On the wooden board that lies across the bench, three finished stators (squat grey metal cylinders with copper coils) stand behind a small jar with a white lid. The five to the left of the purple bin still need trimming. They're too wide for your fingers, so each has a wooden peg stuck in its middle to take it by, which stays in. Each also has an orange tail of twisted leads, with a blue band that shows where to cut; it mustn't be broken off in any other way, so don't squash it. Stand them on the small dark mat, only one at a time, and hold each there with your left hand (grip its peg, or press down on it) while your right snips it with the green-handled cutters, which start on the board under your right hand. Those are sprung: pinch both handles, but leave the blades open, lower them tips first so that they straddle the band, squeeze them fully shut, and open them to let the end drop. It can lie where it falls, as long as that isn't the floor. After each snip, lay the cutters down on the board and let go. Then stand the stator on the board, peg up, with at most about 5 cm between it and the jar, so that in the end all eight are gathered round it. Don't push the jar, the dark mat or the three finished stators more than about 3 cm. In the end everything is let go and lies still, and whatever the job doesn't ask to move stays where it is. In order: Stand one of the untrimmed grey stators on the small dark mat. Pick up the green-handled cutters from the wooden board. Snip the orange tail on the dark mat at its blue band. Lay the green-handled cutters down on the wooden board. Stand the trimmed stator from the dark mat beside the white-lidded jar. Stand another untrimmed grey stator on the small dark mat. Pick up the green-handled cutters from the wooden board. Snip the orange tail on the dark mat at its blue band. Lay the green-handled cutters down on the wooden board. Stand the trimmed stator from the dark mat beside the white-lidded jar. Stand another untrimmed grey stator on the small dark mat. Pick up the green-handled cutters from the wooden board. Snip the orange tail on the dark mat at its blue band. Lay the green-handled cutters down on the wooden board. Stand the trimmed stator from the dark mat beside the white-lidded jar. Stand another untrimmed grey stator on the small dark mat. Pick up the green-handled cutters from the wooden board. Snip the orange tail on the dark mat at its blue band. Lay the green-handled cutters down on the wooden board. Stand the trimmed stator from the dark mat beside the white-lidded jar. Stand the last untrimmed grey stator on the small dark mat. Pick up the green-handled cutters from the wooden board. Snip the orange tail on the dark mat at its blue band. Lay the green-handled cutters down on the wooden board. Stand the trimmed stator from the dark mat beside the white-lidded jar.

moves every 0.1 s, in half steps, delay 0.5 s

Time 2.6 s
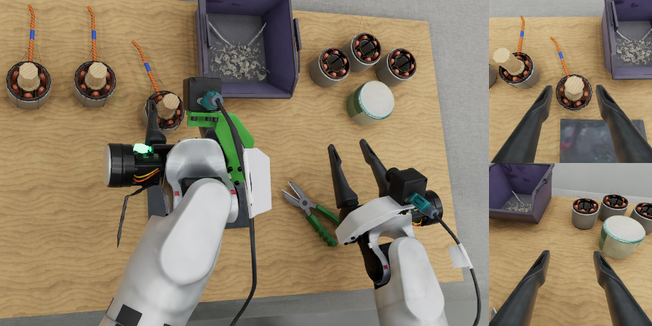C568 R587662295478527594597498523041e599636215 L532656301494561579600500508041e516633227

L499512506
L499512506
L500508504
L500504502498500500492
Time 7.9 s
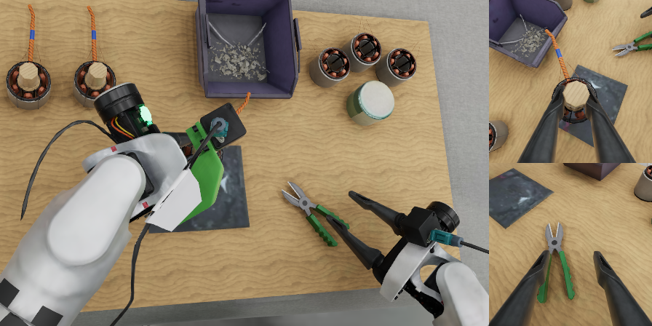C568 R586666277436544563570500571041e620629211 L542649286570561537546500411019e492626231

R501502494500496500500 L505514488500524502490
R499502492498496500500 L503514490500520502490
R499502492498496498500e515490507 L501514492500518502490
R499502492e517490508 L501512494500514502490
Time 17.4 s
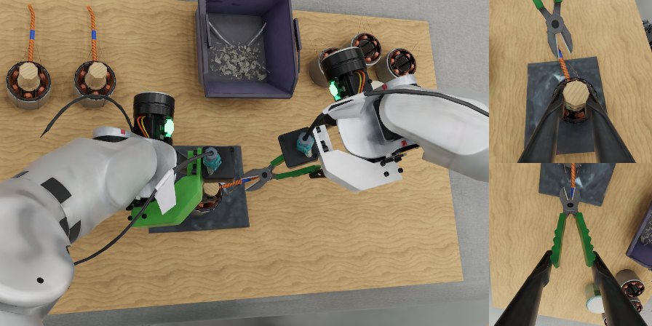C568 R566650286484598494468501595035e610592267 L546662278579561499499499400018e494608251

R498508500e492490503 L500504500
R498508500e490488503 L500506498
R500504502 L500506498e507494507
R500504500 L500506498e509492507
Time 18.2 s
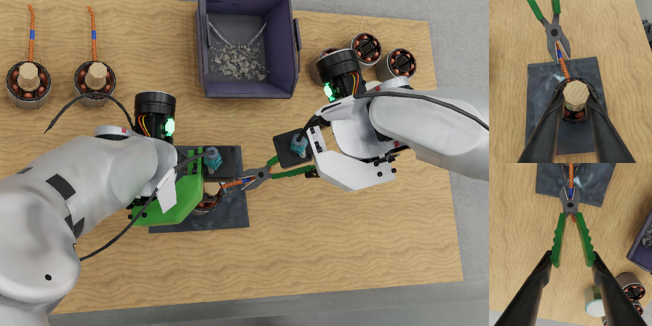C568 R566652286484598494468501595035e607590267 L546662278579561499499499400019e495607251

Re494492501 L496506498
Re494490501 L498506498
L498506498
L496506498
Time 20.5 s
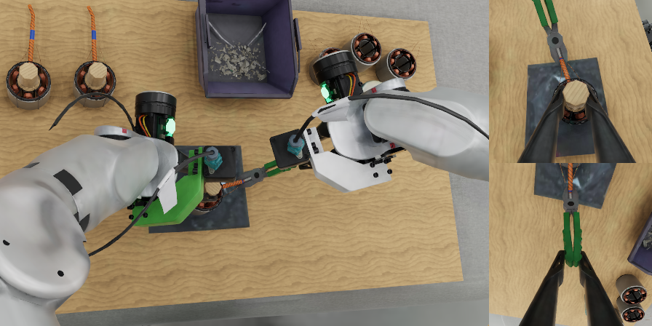C568 R566653286483598494469500595014e606590268 L546662278579561499499499400018e496606252

L498506498
L498506498
L496506498
L496506498
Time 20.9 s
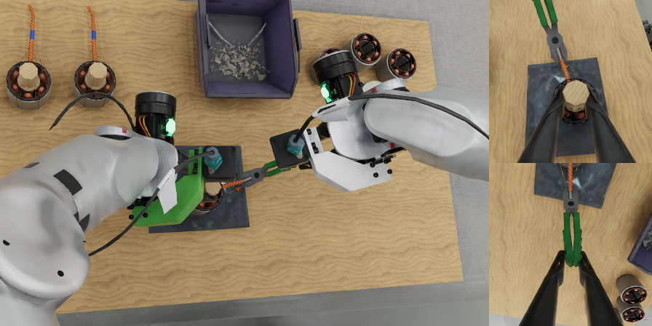C568 R566653286483598494469500595014e606590268 L546662278579561499499499400018e496606252

L496506498
L496506498
L496506498
L496506498
L496506498
L496506498
R502498500500500500517 L496506498
R504496500500500500517 L498506498
R504494500500500500511 L498506498
R504494502 L496506498
R512496499499508506500 L496506498
R522498498497518514500 L496506498
R526502496495520516500e533492491 L496506498
R525506494497520516500e531494491 L496506498
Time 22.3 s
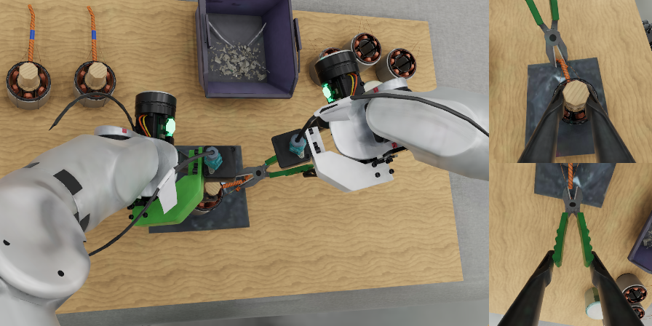C568 R566653287483598494469500595033e607589267 L546662278579561499499499400018e496606252

R525506494499520516500 L496506498e505494507
R525510490497520516500 L498506498e507492507
R523512488496522518500 L498506498
R523514488498522518500 L496506498
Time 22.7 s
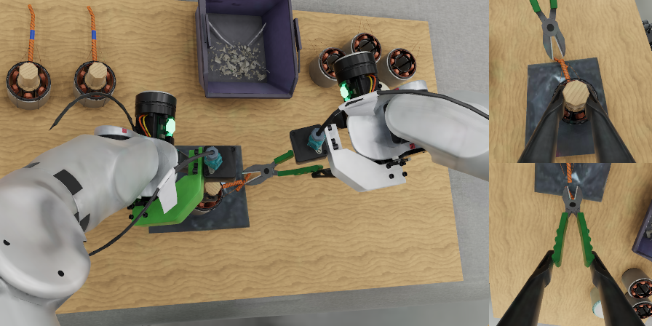C568 R570653286475597494478500598033e612589266 L546662278579561499499499400018e496606252

R523514488498522518500 L496506498
R519514486500522518500 L496506498
R517514486500522518500 L498506498
R518514484500522518500 L498506498
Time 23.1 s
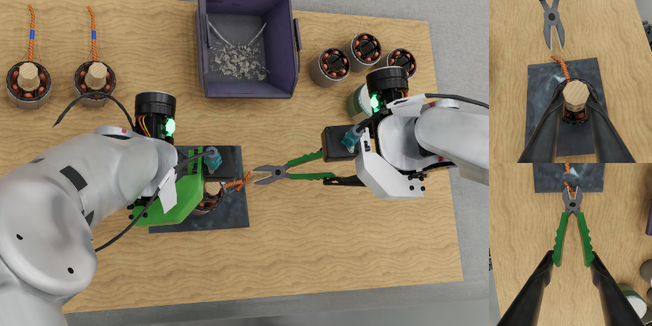C568 R574654285463593498493500600033e619590263 L546662278579561499499499400018e497605253

R518514484503522516500 L496506498
R516516483502522518500 L496506498
R516518481502522518500 L496506498
R514518481505524516500 L496506498
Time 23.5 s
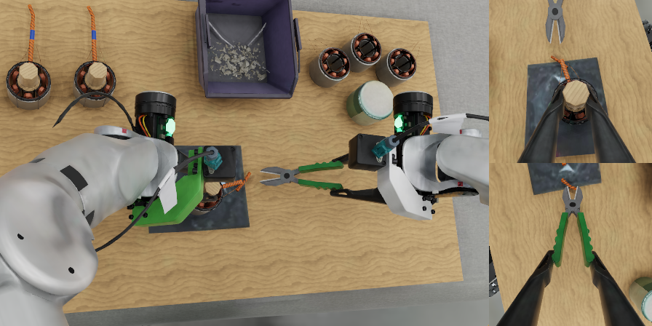C568 R578657283452588504508500600033e625592259 L546662278579561499499499400018e497605253

R512518481505524516500 L496506498
R510518479504522518500 L496506498
R510520481507522517500 L496506498
R510520481507522517500 L496506498
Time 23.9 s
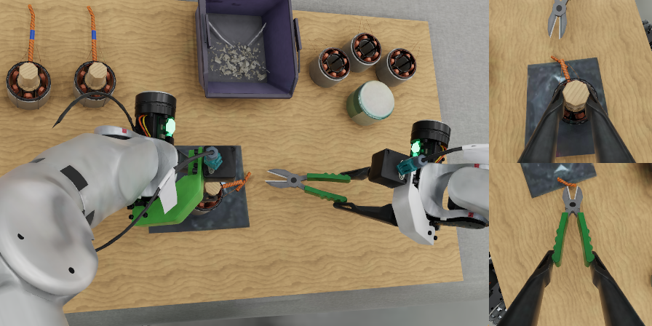C568 R581660280442580515524499597033e630595254 L546662278579561499499499400018e497605253

R508520481507522517500 L498506498
R508522483509524515500 L498506498
R504522482509524515500 L496506498
R504524482509522515500 L496506498
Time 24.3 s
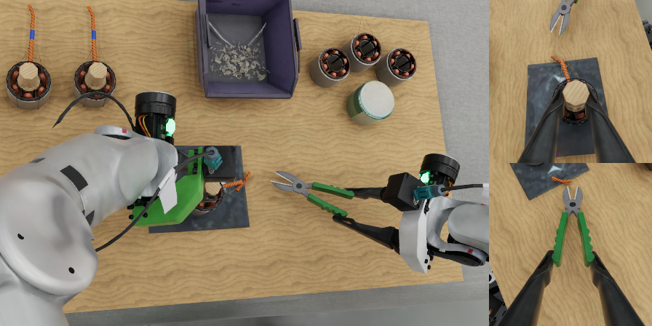C568 R584664276435570531543499590033e633599250 L546662278579561499499499400018e497605253

R503522484509520513500 L496506498
R503522486509520513500 L496506498
R501520488509516511500 L496506498502500502523
R501518490507514509500 L496506498502500502523
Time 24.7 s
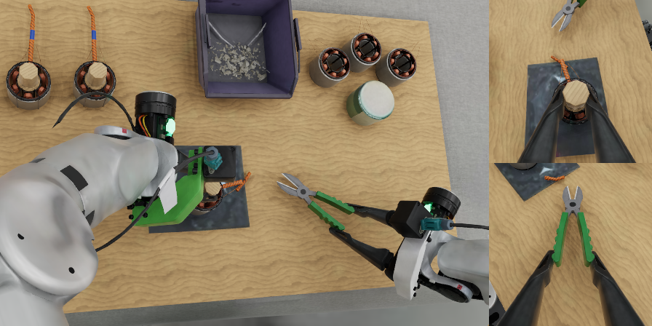C568 R585667273434561545556499583033e633604247 L546662278579561499499499400018e497605253

R505512494504508504500 L502500498500500498515
R506510497 L502498500
R504504500500500500508 L496488502
R500502500500500502508 L490478501e489476505
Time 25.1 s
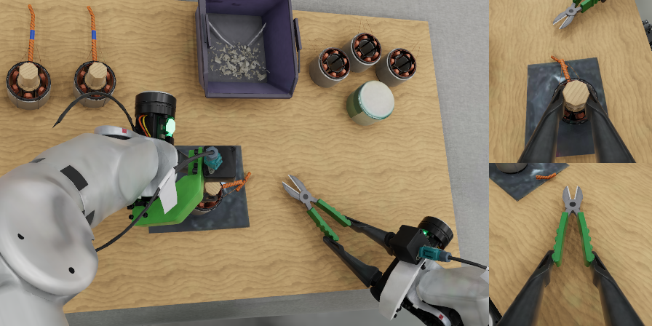C568 R586672270437549560569499573033e631611244 L546663278578562499499500400026e497605253

L492482503
L492486503
L490484501
L490484501
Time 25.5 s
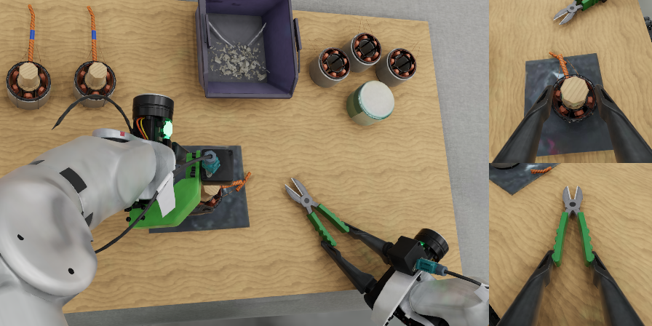C568 R587674269438547563571499570037e630614242 L545663277579561499499500400040e496604253

R500488500 L490482501
R500476502 L488476503
R500472504 L486474503
R500472504 L484474503
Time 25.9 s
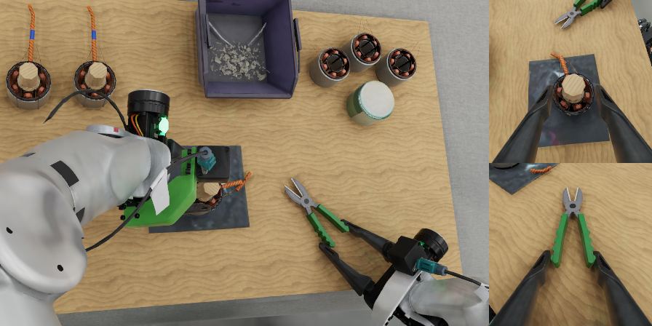C568 R587674269438547563571500570040e630614242 L543659277579561499499500400040e494601253

R500474502 L486476503
R500474502 L486476501
R500484502e511490491 L492484501
R502494502e507498491 L498494502
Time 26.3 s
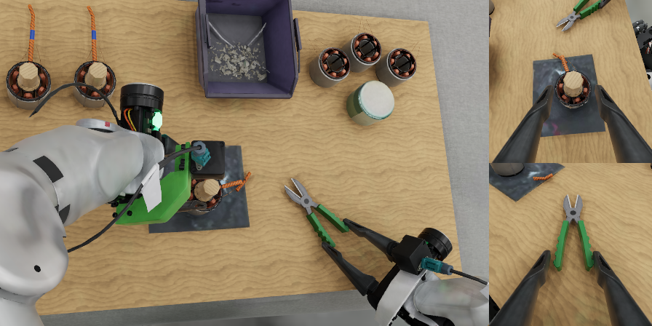C568 R587671269438547563571501570040e632612242 L541655277579561499499500400040e491598253

hold
hold
hold
L502498504500496500500e500500500
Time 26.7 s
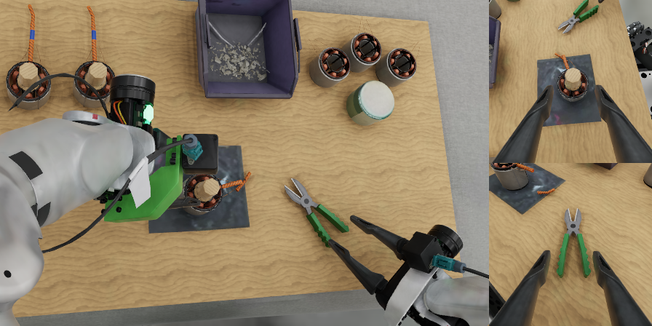C568 R586666270438546563571500570040e634608242 L538651277579561499499500400040e488594253

L505496514502488496500e500502500
L509490529507478489500e500506498
L512488539509466485500e498510498
L509486551510456483500e498512496
L501488556508448483500e498514496
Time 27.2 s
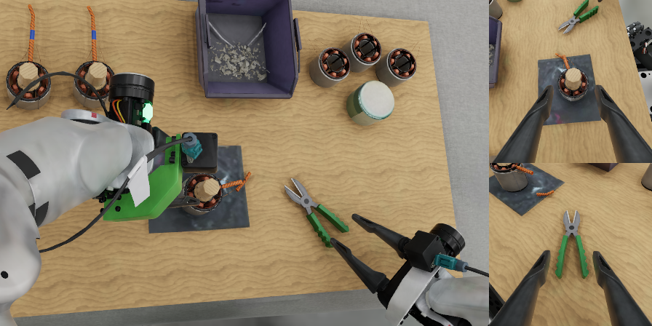C568 R586666270438546563571500570040e635608241 L538651278579561499499500400040e488594252

L488490563505440484500e498514496
L478494562503436488500e497516494
L465500559501432490500e497516494
L451506550497430492500e497516494
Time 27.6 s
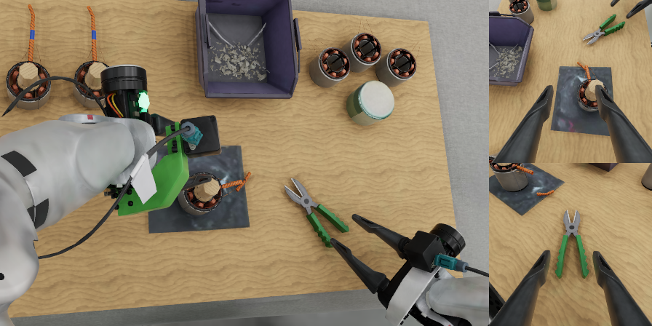C568 R586666270438546563571500570040e635608241 L540648285582554519520505402040e488595252

L444512539492432495500e497516492
L439520527486434499500e497516492
L438526514484440503500e497514494
L442528503482446502500e499512494
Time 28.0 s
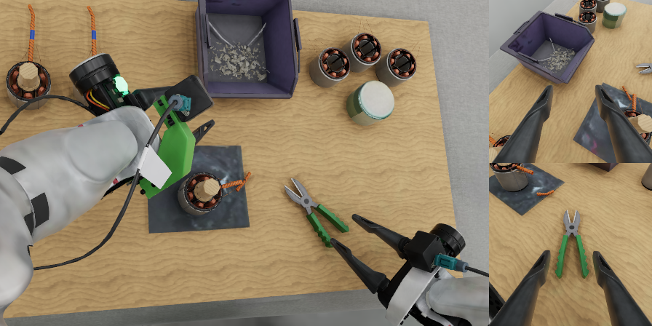C568 R586666270438546563571500570040e635608241 L536647300565545562568504426040e487598251

L448526495482452502500e499510494
L457522490484462505500e499510494
L469518489488474503500e498508496
L483512492494484501500e500504498
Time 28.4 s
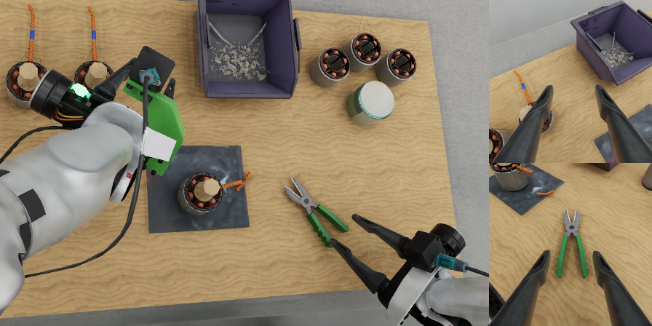C568 R586666270438546563571500570040e635608241 L524650306533549581593499463040e487601250

L494504497498494502500e500502500
hold
hold
hold
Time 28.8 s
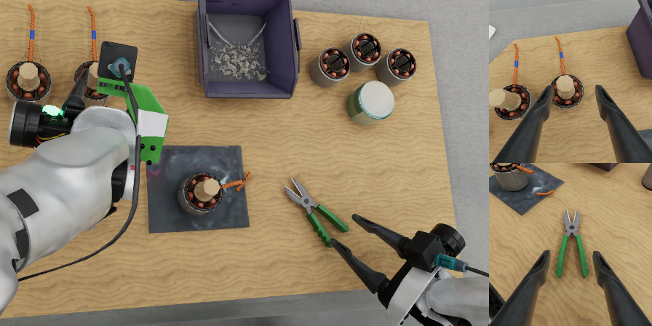C568 R586666270438546563571500570040e635608241 L513655305503561579600500496040e486603249

hold
R492500503e498502504
R473500510496496500500e489506511
R448496519494490499500e480508524
